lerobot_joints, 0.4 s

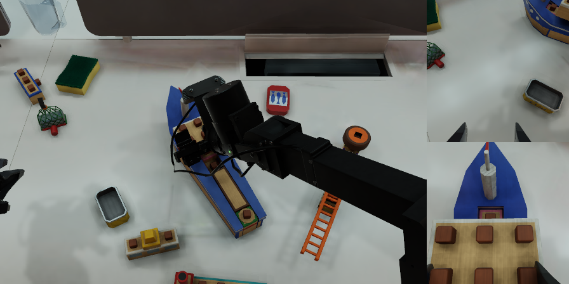R joints 38 113 85 -15 7 5, 438 19 116, 61 36 -71, 51 -86 0, 77. L joints 25 62 50 -38 39 40, 305 322 188, 67 -37 -64, -48 -88 0, 35. Camera -3 -8 719, 57 2 -82, 3 -100 0
{"right_j1.pos": 37.9, "right_j2.pos": 113.1, "right_j3.pos": 85.3, "right_j4.pos": -15.2, "right_j5.pos": 7.0, "right_j6.pos": 4.5, "right_grip.pos": 87, "left_j1.pos": 24.5, "left_j2.pos": 62.4, "left_j3.pos": 49.9, "left_j4.pos": -38.1, "left_j5.pos": 39.0, "left_j6.pos": 40.2, "left_grip.pos": 40}

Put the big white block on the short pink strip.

{"right_j1.pos": 37.9, "right_j2.pos": 113.6, "right_j3.pos": 84.2, "right_j4.pos": -13.5, "right_j5.pos": 7.5, "right_j6.pos": 5.0, "right_grip.pos": 41, "left_j1.pos": 24.5, "left_j2.pos": 62.4, "left_j3.pos": 49.9, "left_j4.pos": -38.1, "left_j5.pos": 39.0, "left_j6.pos": 40.2, "left_grip.pos": 41}
